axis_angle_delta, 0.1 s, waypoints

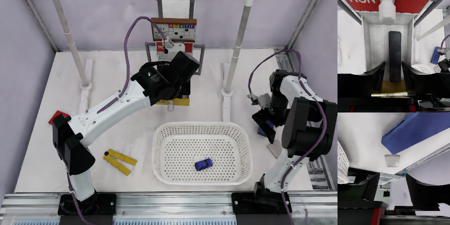R 235 -400 79, -20 -11 -97, 48 -88 0, 80. L 338 -12 264, 77 -10 -62, -8 -99 7, 50. Camera -175 0 944, 51 2 -86, 0 -100 -2

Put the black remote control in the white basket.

right position: -0.1 0.0 0.0; rotation: 0.71 -0.57 -0.40 0.6; gripper: 8.1
left position: 0.0 0.1 0.1; rotation: -0.74 0.48 -0.46 0.6; gripper: 4.3
